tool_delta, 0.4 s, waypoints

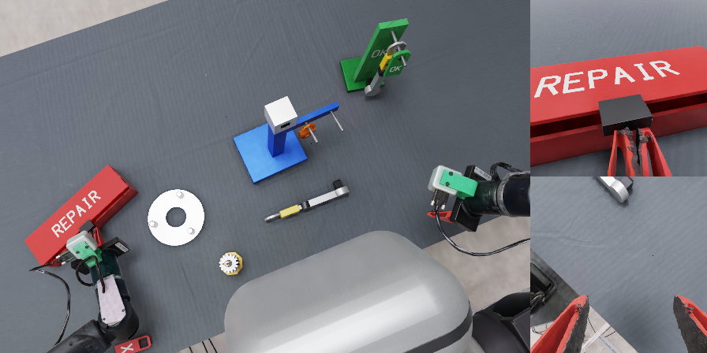R 333 714 116, -35 93 15, 40 0 92, 52. L -388 852 68, -47 41 78, 86 0 52, 4. Camera 919, 0 97 22, 100 0 0

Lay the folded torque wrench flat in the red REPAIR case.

R500500500500500500501 L555493501500494500499
